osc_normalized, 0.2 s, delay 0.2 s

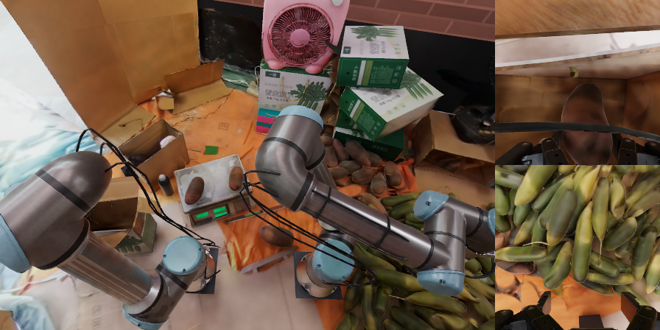R 22 -509 386, 0 0 -100, -100 9 0, 84. L 143 716 176, 1 -6 -100, -18 98 -6, 58. Camera -195 43 1211, 54 0 -84, 4 -100 2

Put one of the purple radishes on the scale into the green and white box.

[0.000, 0.000, 0.000, 0.000, 0.000, 0.000, -0.94, 0.002, 0.003, -0.053, 0.000, 0.000, 0.000, 0.58]
